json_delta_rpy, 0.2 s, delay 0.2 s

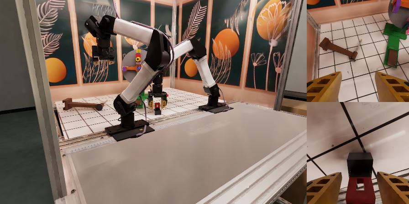R 100 70 41, 0 1 -100, -40 -91 -1, 51. L 222 327 297, 76 -19 -62, -24 -97 0, 48. Camera -667 608 328, 80 -54 -26, -55 -83 0

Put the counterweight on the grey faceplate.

{"right": {"grip": 0.20}, "left": {"grip": 0.52}}
